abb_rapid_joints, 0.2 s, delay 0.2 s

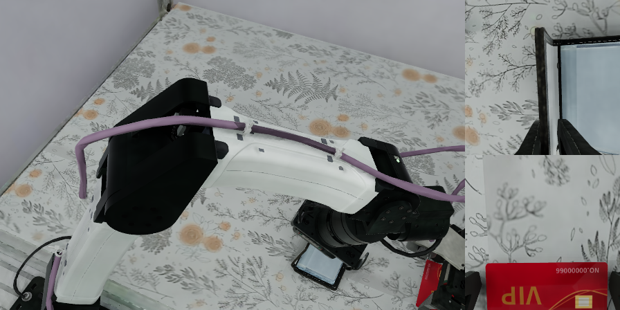R joints 16 99 54 -37 -21 -71, 276 -159 15, 1 38 -93, 100 -2 0, 91. L joints -58 119 92 -70 -25 -51, 256 32 64, 30 31 -90, -9 -93 -36, 12. Camera -119 -4 703, 56 26 -78, 42 -91 0
T_ROB_R: MoveAbsJ [16.3,98.9,53.8,-37.5,-20.7,-70.8], vmax, fine, tool0;
T_ROB_R: g_MoveTo 90.7;
T_ROB_L: MoveAbsJ [-58.5,119.0,92.1,-69.8,-25.3,-51.2], vmax, fine, tool0;
T_ROB_L: g_MoveTo 11.9;

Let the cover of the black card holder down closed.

T_ROB_R: MoveAbsJ [13.4,93.7,60.2,-50.4,-21.1,-73.5], vmax, fine, tool0;
T_ROB_R: g_MoveTo 91.4;
T_ROB_L: MoveAbsJ [-61.1,123.0,98.3,-68.0,-25.6,-54.4], vmax, fine, tool0;
T_ROB_L: g_MoveTo 19.7;
